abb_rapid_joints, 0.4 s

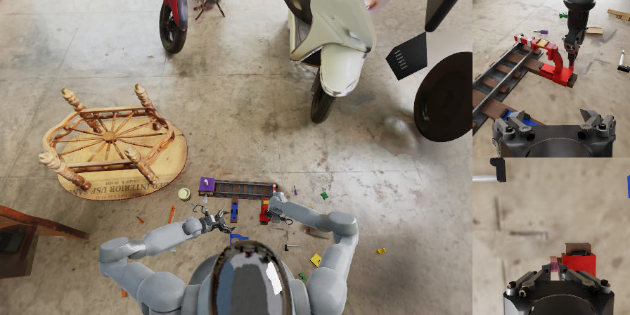R joints -6 58 -71 69 -51 27 -44, 413 -186 43, -1 0 -100, 6 100 0, 11. L joints 24 -39 58 -92 -41 8 8, 380 52 151, 30 -64 -70, -91 -42 0, 89. Camera 46 17 1541, 47 1 -88, 0 -100 -1
T_ROB_R: MoveAbsJ [-6.3,57.9,-71.4,68.9,-50.9,27.4,-44.2], vmax, fine, tool0;
T_ROB_R: g_MoveTo 10.8;
T_ROB_L: MoveAbsJ [23.9,-38.5,58.2,-92.3,-41.2,8.3,7.7], vmax, fine, tool0;
T_ROB_L: g_MoveTo 88.7;

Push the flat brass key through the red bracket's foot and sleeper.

T_ROB_R: MoveAbsJ [-5.2,58.9,-73.1,69.1,-49.3,26.4,-43.9], vmax, fine, tool0;
T_ROB_R: g_MoveTo 0.0;
T_ROB_L: g_MoveTo 89.0;
